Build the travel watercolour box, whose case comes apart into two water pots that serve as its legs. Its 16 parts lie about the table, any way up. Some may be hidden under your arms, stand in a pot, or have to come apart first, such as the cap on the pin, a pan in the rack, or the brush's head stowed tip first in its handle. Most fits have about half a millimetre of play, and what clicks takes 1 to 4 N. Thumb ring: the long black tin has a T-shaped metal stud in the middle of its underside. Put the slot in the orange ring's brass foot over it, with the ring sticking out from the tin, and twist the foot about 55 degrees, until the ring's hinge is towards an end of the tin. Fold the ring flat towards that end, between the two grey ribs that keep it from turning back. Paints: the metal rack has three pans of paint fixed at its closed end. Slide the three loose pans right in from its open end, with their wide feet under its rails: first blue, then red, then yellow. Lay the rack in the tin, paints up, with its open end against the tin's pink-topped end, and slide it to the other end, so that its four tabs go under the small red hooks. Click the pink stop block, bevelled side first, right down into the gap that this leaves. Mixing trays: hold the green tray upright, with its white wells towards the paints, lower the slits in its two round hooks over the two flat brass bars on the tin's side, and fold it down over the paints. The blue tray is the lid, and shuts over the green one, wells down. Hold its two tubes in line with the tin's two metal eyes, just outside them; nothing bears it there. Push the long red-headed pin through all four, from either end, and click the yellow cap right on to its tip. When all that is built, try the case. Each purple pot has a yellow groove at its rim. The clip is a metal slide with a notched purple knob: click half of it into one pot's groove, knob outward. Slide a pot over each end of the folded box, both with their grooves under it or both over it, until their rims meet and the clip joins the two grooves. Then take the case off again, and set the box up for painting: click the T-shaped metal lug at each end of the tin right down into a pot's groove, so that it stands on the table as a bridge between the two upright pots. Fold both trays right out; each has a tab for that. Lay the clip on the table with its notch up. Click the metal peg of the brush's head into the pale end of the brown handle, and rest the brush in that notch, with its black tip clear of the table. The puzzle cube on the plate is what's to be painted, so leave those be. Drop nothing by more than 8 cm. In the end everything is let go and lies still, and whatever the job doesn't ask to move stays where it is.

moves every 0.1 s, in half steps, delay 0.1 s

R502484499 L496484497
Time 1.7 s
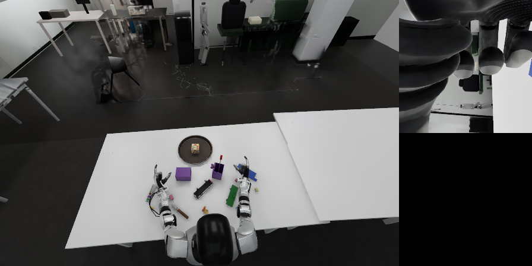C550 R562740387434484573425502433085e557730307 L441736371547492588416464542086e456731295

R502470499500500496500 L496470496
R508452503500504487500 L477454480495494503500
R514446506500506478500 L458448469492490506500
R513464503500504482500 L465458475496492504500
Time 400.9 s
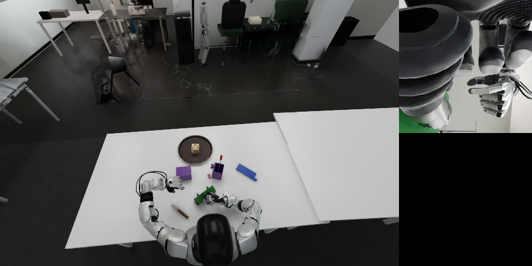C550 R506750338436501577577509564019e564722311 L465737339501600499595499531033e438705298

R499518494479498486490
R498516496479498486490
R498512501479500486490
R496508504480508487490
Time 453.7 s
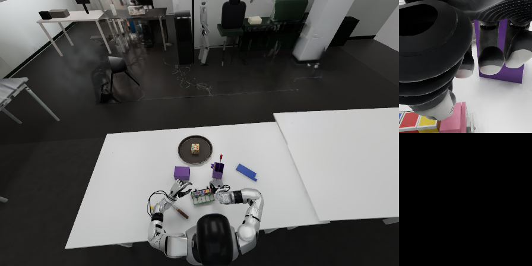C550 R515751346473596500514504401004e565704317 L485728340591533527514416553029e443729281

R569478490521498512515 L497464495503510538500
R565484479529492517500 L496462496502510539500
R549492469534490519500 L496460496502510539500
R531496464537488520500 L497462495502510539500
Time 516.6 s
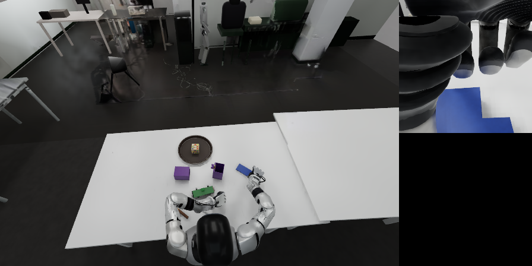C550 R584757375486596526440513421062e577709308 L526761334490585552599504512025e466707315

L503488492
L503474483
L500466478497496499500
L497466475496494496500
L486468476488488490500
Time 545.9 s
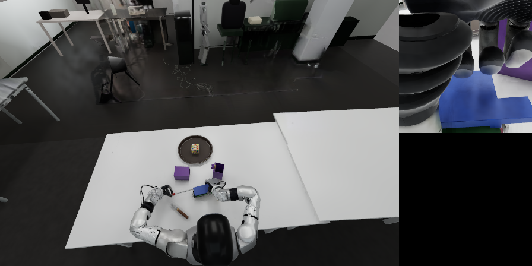C550 R509753348477597489522494403051e559702320 L454757339561574472481549585013e432699288

R494500496 L487502495
R491500495 L487502495
R491500495 L487502495
R492500497 L487502495
R492500497 L487502497
R494500496 L490502498
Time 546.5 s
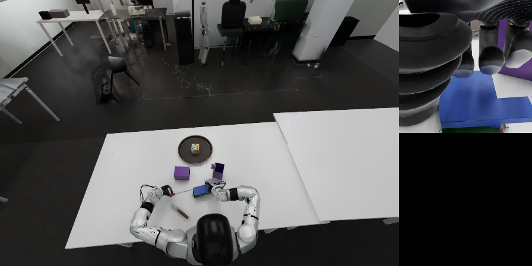C550 R509753347476597489522494403051e559702320 L454756339561574471481549585013e432699287

R494500496 L490502498
R492500497 L493502499
R492500497 L495502498
R492500497 L497502499
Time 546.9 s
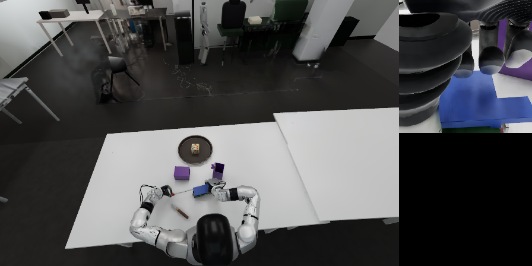C550 R509753347477597489522494403051e559702320 L453756339561574471480549585013e432699287

R492500497
R492500497
R492500497
R493500499 L499502503
R493500499 L500502504
R494498496 L503502505
R493496495 L503500505
R493498495 L505498506
R492500497 L505498506
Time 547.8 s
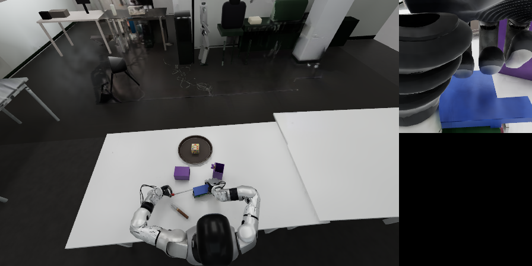C550 R509753347477597489522494403051e559702320 L453757339561574470480550584013e432699288

R492500497 L508498507
R492500497 L511498508
R492500497 L511498508
R492500497 L511498508
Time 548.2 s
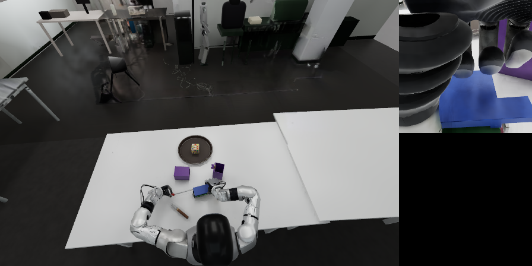C550 R509753347477597489522494403051e559702320 L454757339561574470480551584013e432699288

R492500497 L513496509
R492500497 L514496511
R492500497 L516496510
R492500497 L518496509
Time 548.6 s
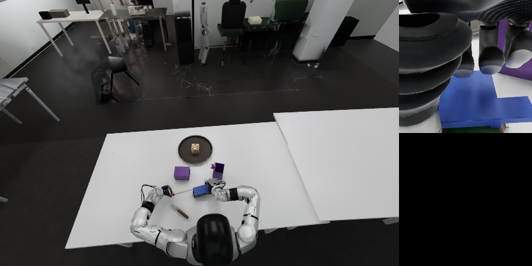C550 R509753347477597489522494403051e559702320 L454757339560574470478551583013e432699288

R492500497 L521494510505502497490
R492500497 L521494510505502497490
R492500497 L521494510505504497490
R492500497 L521494510504504496490
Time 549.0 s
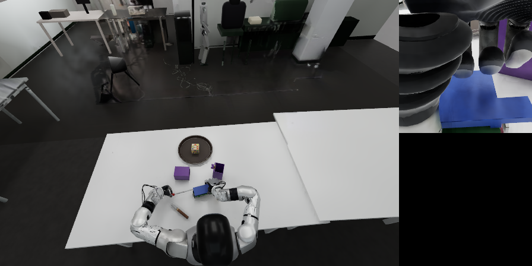C550 R509753347477597489522494403051e559702320 L454757339559575471476550583013e432699288

R492500497 L521494510504504496490
R492500497 L521494510504504496490
R492500497 L519494511506504495490
R492500497 L519494511506506495490
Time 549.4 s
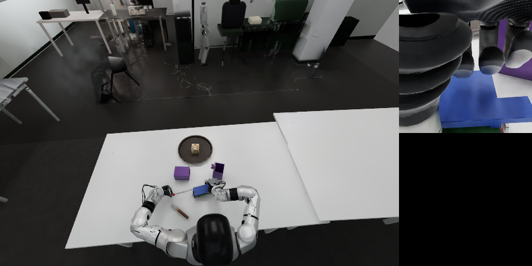C550 R509753347477597489522494403051e559702320 L454758339559575471476550583013e432699288

R492500497 L519492511506506495490
R492500497 L518494509504504496490
R492500497 L513492505
R492500497 L511492504
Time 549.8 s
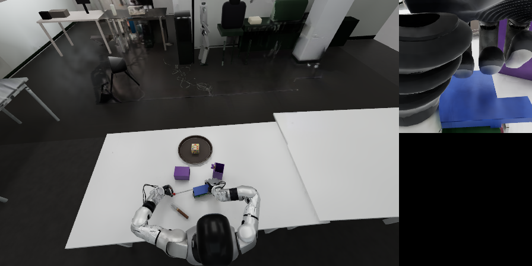C550 R509753347477597489522494403051e559702320 L455758340559576472477549584013e432700289

R492500497 L508494503
R492500497 L507494501
R492500497 L505494502
R492500497 L505496502
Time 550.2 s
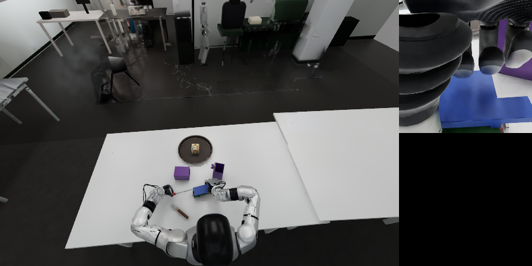C550 R509753347477597489522494403051e559702320 L455757340559575472477549584013e432699289

R492500497 L505498502
R492500497
R494500496
R494500496
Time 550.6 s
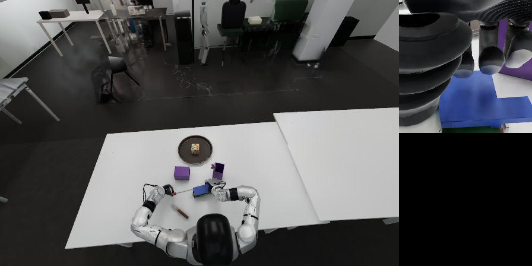C550 R509753347476597489522494403051e559702320 L456757340560575472478549584013e432699289

R492500497
R492500497
R492500497
R492500497
R492500497
R492500497 L507502501
R492500497 L515500504
R494500496 L521502503
R494500496 L521502503
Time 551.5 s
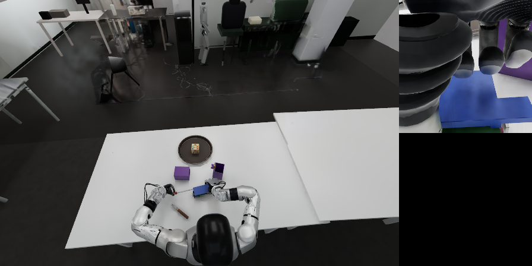C550 R509753347476597489522494403051e559702320 L458756341560575472479548585013e433700290

R492500497 L521504503
R492500497 L520504504
R492500497 L520504504
R492500497 L519504502
